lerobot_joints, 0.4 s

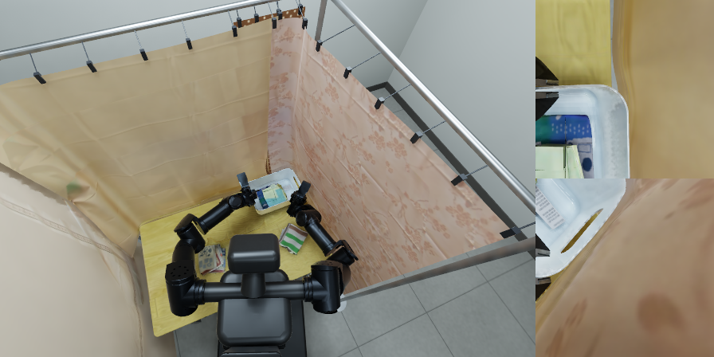R joints -21 -27 37 -83 -74 14 -58, 560 -246 107, 66 -27 -70, -48 -87 -12, 20. L joints -47 16 -65 -67 107 20 63, 555 47 110, 44 1 -90, 28 -95 13, 6. Camera -88 -40 1470, 49 -1 -87, -2 -100 0
{"right_j1.pos": -20.8, "right_j2.pos": -26.9, "right_j3.pos": 36.8, "right_j4.pos": -82.8, "right_j5.pos": -73.9, "right_j6.pos": 14.3, "right_j7.pos": -58.1, "right_grip.pos": 19, "left_j1.pos": -47.1, "left_j2.pos": 15.8, "left_j3.pos": -64.7, "left_j4.pos": -66.7, "left_j5.pos": 107.5, "left_j6.pos": 19.5, "left_j7.pos": 62.8, "left_grip.pos": 6}

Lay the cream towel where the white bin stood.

{"right_j1.pos": -20.9, "right_j2.pos": -26.6, "right_j3.pos": 37.1, "right_j4.pos": -82.8, "right_j5.pos": -73.8, "right_j6.pos": 14.2, "right_j7.pos": -58.4, "right_grip.pos": 33, "left_j1.pos": -47.1, "left_j2.pos": 15.6, "left_j3.pos": -64.7, "left_j4.pos": -66.7, "left_j5.pos": 107.7, "left_j6.pos": 19.0, "left_j7.pos": 63.2, "left_grip.pos": 24}
